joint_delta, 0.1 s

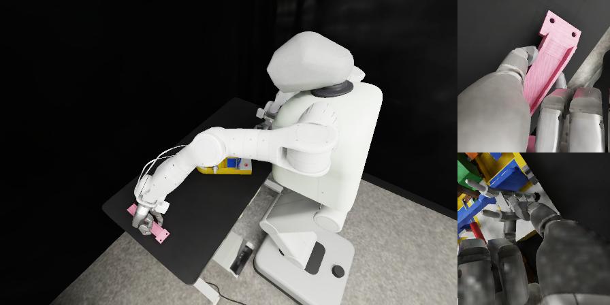R joints 102 -58 -52 110 133 -16 -11, 351 -148 103, 80 35 -48, 50 -83 24, 6, tips -39 -88 191, -40 -102 193, -24 -79 96, -4 -83 91, 16 -88 80. L joints 95 -16 -115 41 25 17 -22, 438 527 57, -45 3 -89, 31 94 -12, 37, tips -46 72 198, -46 119 198, -25 76 100, -5 79 94, 14 83 85. Camera -22 656 935, 36 -57 -74, -84 -54 0

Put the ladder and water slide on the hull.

R500500500500500500500494t500500500i500500500r500500500l500500500 L501501500503500499501483r500500500
